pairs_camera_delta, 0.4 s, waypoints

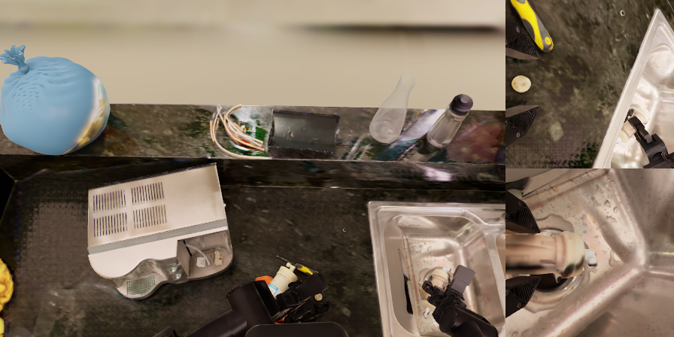R 629 414 1388, 28 5 96, 85 46 -27, 52. L 203 383 1236, 59 11 80, 46 77 -44, 57. Camera 1298, -2 -49 -87

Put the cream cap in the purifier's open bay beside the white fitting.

R: position x=-2 y=-20 z=-39 rotation rx=+0.5 ry=-3.4 rz=-6.4 grip=+34 | L: position x=-1 y=+8 z=+8 rotation rx=-0.3 ry=-0.4 rz=+0.2 grip=-57
